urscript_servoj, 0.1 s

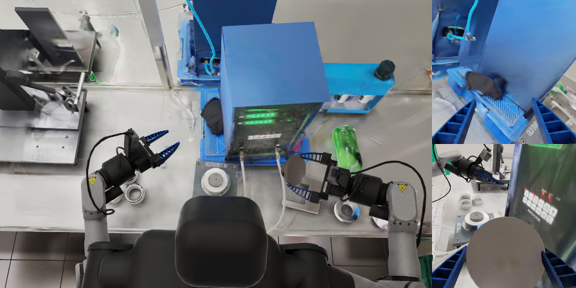R joints 15 -61 -18 -99 41 -76 -7, 300 -259 234, 32 92 -24, 95 -30 12, 91. L joints 0 19 15 -109 -85 -63 -43, 411 134 196, 59 -80 -9, -71 -57 42, 70. Camera 9 -20 1268, 34 0 -94, 2 -100 0
servoj([0.2537, -1.0624, -0.3159, -1.7240, 0.7190, -1.3229, -0.1302]) # right
rq_move(28) # right
servoj([-0.0073, 0.3281, 0.2581, -1.9037, -1.4836, -1.1020, -0.7551]) # left
rq_move(79) # left

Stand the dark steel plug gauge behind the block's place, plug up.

servoj([0.2154, -0.8736, -0.1964, -1.8025, 0.6025, -1.2674, -0.2296]) # right
rq_move(62) # right
servoj([-0.0251, 0.3294, 0.2312, -1.8937, -1.3873, -1.1799, -0.8116]) # left
rq_move(81) # left
